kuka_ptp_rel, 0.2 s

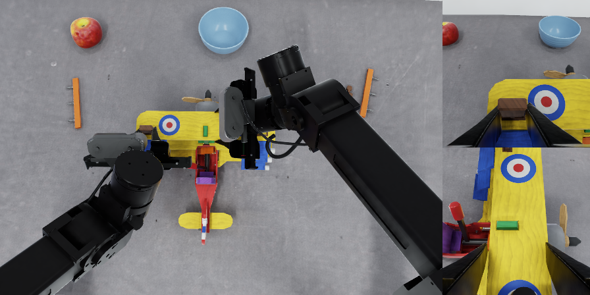R joints 27 113 97 -44 -31 -60, 399 -6 155, 14 65 -75, 98 0 18, 54. L joints -38 82 51 -4 -33 -20, 373 128 173, 86 0 -50, 0 -100 0, 23. Camera 145 -8 766, 32 0 -95, 1 -100 0

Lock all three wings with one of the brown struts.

R: PTP_REL {A1 0.00, A2 0.00, A3 0.00, A4 0.00, A5 -0.01, A6 -0.05}
R: GRIP(42.4)
L: PTP_REL {A1 0.09, A2 0.79, A3 -0.76, A4 1.51, A5 0.08, A6 0.06}
L: GRIP(11.5)
